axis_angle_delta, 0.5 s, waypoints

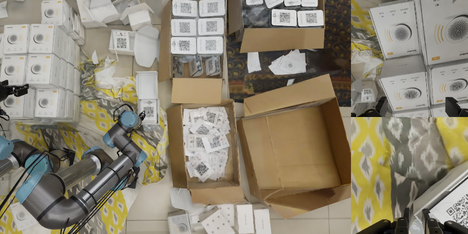R 312 -243 92, 0 1 -100, 86 -51 -1, 22. L 375 263 441, 49 1 -87, 1 100 2, 88. Camera 250 -476 1529, 10 2 -100, 18 -98 0

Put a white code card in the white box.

right position: 0.4 -0.9 4.3; rotation: -0.03 -0.02 1.00 6.1; gripper: 2.3
